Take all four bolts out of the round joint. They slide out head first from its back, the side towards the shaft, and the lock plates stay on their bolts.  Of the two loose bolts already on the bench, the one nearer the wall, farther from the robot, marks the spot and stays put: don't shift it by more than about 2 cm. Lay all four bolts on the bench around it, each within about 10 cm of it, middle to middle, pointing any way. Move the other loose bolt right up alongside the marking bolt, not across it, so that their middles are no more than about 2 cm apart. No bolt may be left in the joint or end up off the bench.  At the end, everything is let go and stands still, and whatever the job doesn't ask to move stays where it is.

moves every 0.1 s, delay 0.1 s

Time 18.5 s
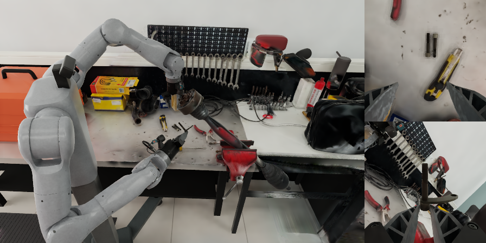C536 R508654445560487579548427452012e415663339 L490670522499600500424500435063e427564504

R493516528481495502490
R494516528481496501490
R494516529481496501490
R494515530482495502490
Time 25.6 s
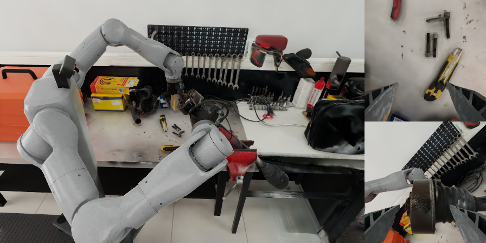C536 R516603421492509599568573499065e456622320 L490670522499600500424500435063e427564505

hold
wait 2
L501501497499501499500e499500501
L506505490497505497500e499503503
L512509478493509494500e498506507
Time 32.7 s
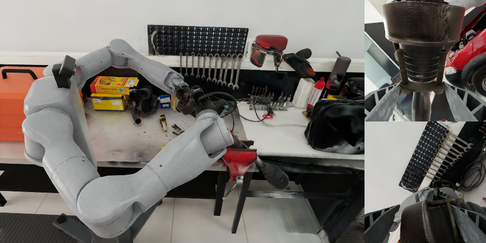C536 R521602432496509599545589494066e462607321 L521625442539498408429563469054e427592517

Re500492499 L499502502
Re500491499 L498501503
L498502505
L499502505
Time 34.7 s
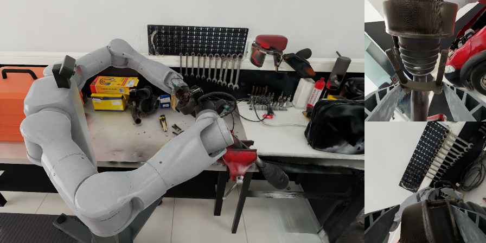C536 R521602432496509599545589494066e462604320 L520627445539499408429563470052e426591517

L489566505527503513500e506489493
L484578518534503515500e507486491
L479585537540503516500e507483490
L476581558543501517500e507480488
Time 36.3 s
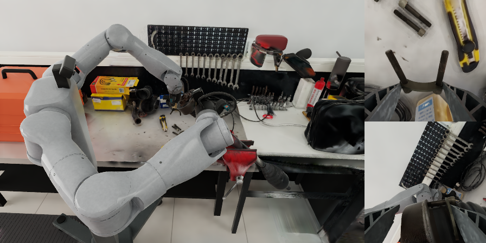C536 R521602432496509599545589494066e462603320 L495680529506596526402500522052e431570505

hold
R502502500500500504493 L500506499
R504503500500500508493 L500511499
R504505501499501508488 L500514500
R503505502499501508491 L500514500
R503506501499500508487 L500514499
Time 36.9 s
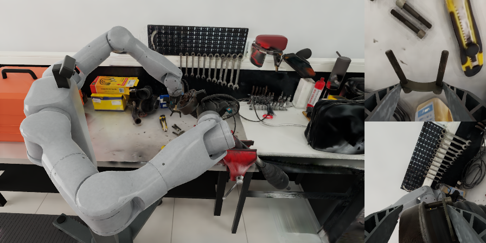C536 R522602432496508600536593494055e463603321 L495684529506596526402500522052e432572505

R503506501499500508491 L500514499
R503506501499501509488 L500514500
R502506501499500509491 L500515500
R502507501499500509488 L500515500
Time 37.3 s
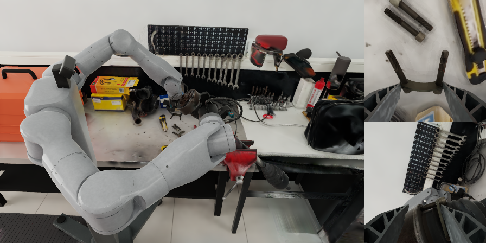C536 R524604432496508600524597493040e463603321 L495690529506596526402500522052e434576505

R502506501499500509492e502493502 L500515499
R501507501499500507488e501493501 L501513499
R501506500498500505491 L501511499
R500505500499500495488 L501509500
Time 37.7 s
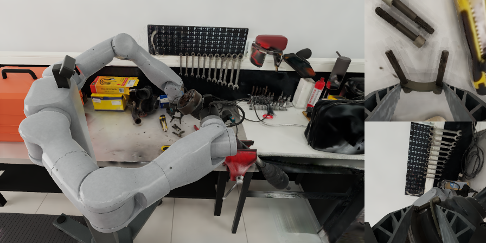C536 R525606432496508600512599492026e464602322 L495695529506596526402500522052e435579505

R499505501500499485492 L500507500
R498505501501498482489 L500506500
R498506501501497482493 L501505500
R498503501502498482500 L501503500e504500494
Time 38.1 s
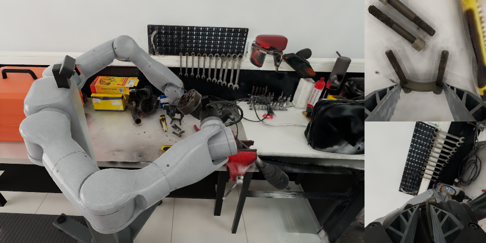C536 R525608432496510599533594492011e464603322 L495698529506596526402500522052e436581504

R499501501502498482500 Le504499494
R498502501501498482500 L500501499500500501514
R499501501501498482500 L499501499500500501508
R498501501500499490491
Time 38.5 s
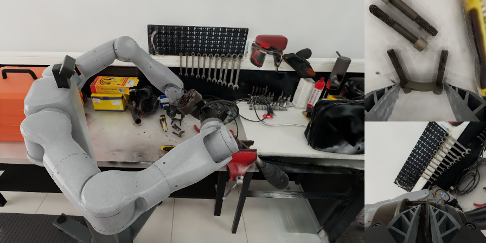C536 R525609432496509600557582495010e464605322 L496698529505596526402500522059e437581503

R499500501500499498491
hold
hold
R499501501
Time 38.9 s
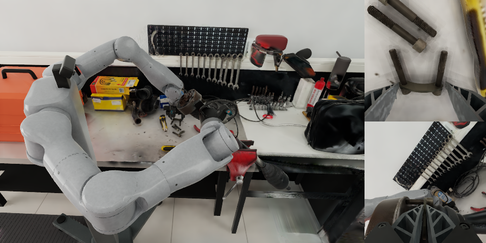C536 R525609432496509600561579496003e464605322 L495698529505596526402499522061e437581503

R502504501 L500494500
R505507501 L500488500
R506509500 L500484500499500500500
R506508500 L498484501497500500500
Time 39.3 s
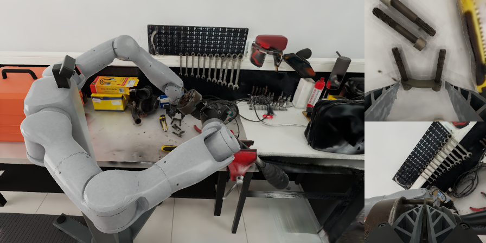C536 R526610432495509599562579496003e465605323 L495696529505596526402499522061e437579503

R506507500 L498484501
R505507501 L497484501498499500500
R504507501 L496485499497500500500
R503505500 L495485500497500500500
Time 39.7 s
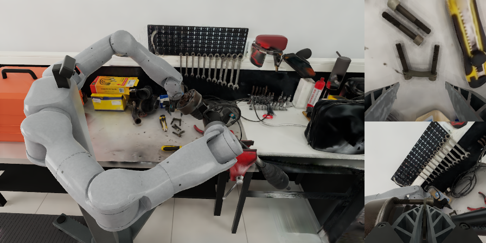C536 R528612432495509599562579496003e466606325 L494690529505597522402500522060e434575504

R503504500e502495502 L494485500497500501500
R503504500e502495502 L494485500
R503502501 L495485500498499500500
R503501501 L495487500497500500500
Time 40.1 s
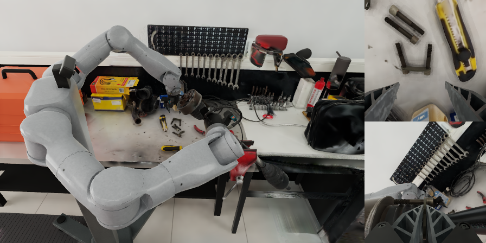C536 R529614431495509599561579496003e467605325 L492684528504598519402499522060e431571506

R501501500 L494488500
R501501500 L492488501498500501500
L492487500497500501500
L493487500
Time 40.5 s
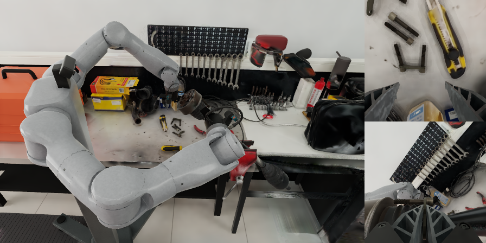C536 R530614431495509599561579496003e467605326 L490679528503599516403499523060e427567507

L494488500498499500500
L494490499
L495492500498500500500
L495493500
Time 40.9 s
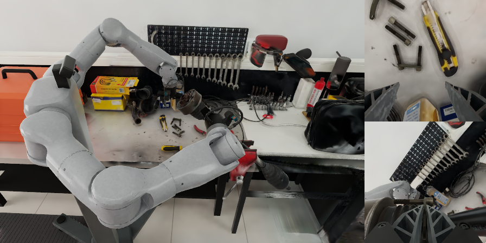C536 R530614432495509599561579496003e467605326 L487675528502599513402500522060e424565508

L495493501
Re500494499 L495493500
Re500494499 L496494500499500500500
L496494500
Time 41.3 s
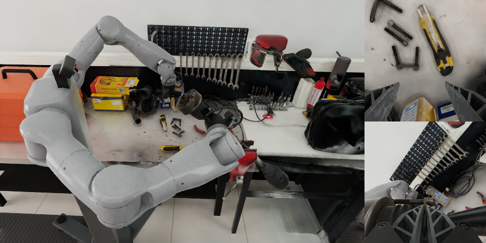C536 R530615432495509599561579496003e467604326 L486673528502599512403500522060e422563509

L496495500
L497495500
L497496500499500501500
L497496500
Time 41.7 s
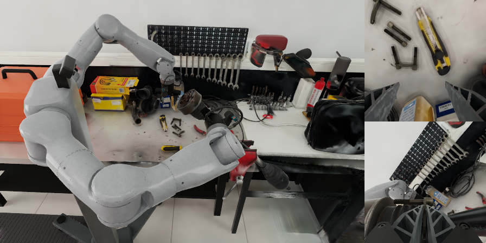C536 R530615432495509599561579496003e467604326 L484671527502599511403499522060e420561509

L498496500
L498496500
L497497500
L497496500
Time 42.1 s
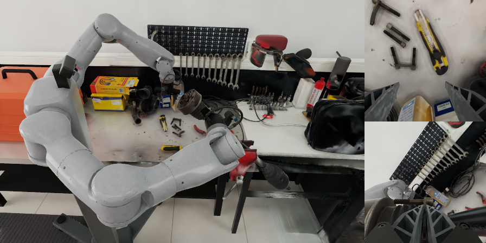C536 R530614432495509599561579496003e467604326 L483670527502599510403499522060e419561509

L497496500499499500500
L497496500
L497497500
L497496500
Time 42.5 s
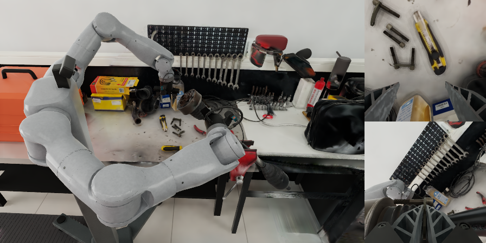C536 R530614432495509599561579496003e467604326 L482668527502600510402499522060e418560510

L498497500
hold
hold
hold
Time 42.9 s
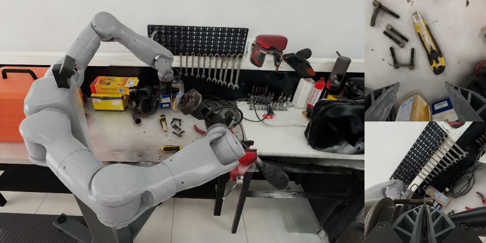C536 R530614432495509599561579496003e467604326 L482667527502600510402499522060e418559510

R504501489499501497499
R508503478499502494499
R511509469498503492499
R510516468498503492499
R508516473498503494499
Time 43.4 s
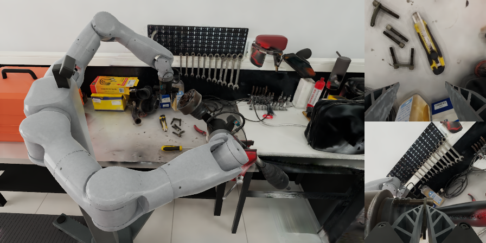C536 R532616423498511599569573493003e465603323 L482667527502600510402499521060e417559510

R498524482498502495499
R490530489498502494499
R486534491497502495499
R483530502497502495499
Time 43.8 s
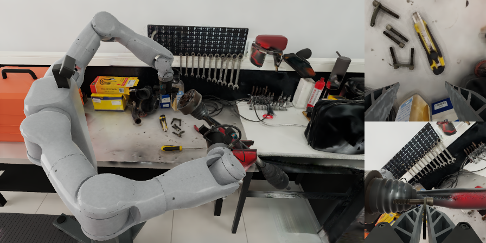C536 R531625416503513599575565489003e461605319 L482667527502600510402499521060e417559510

R480528512498502494499
R476527518498501494499
R477526520497501495499
R478523524498501495499e496511498
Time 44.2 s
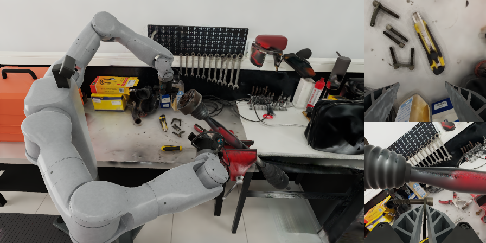C536 R524635421508516598580558485003e458606316 L482667527501600510402499521060e417559510

R478521525498501494499e498512500
R479521527498501494499
R479520529498500494499
R480519530499500495499
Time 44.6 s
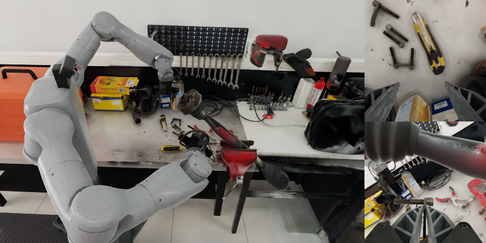C536 R518643431512518598585549481003e457610316 L482667527501600510402499521060e417559510

R481519531497500496499
R481519532495499496499
R482516533495498496499
R484517534494497497499
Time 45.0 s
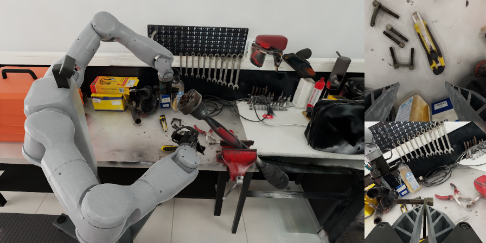C536 R512651442514522596588541477003e460613320 L482667527501600510402499521060e417559510

R485517534494497497499
R486515534494498497499e512515520
R487516535494498497499e512516522
R487516536495498497499
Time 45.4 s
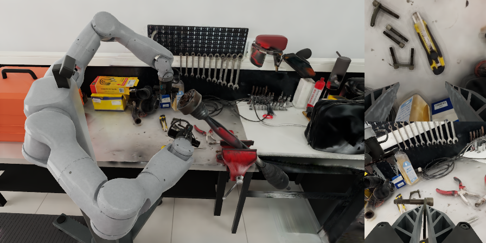C536 R508658454514531594591535476003e465616327 L482667527501600510402499521060e417559510

R489517535495498497499
R491517535494497497499
R493517536494497496499
R495515536494498496499
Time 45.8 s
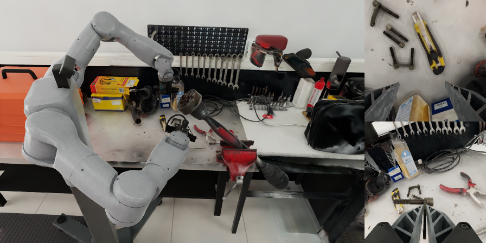C536 R505665467513538592593528475003e470621337 L482667527501600510402499521060e417559510

R496516535494498497499
R497516536494498496499e507513536
R498517535494498496499e505514537
R499518536495498497499
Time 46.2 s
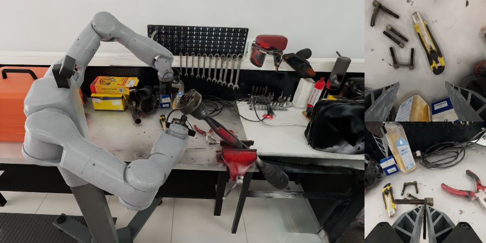C536 R505672480514545588595521475003e474624351 L482667527501600510402499521060e417559510

R502519535494499497499
R503519534494499496499
R504518534494498496499
R507520532493498496499
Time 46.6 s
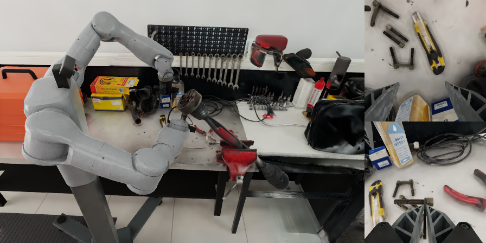C536 R507680493515552584596514474003e476627366 L482667527501600510402499521060e417559510

R506515527494498496499
R506516525493498496499
R508519524492498495499
R507518520493498495499
